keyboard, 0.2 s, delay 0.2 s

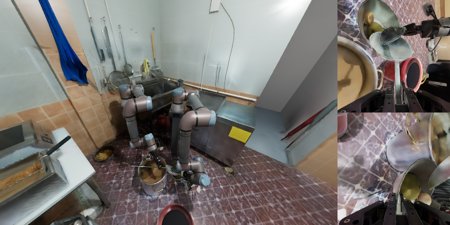R 162 1057 481, -36 82 44, -53 -57 63, 10. L -68 915 494, 36 72 -59, 41 -69 -59, 17. Camera 600, 1 54 84, 100 -1 0

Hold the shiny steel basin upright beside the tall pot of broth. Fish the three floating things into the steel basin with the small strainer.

R> x10 L> d15 r9 w21 k8 j6 x17
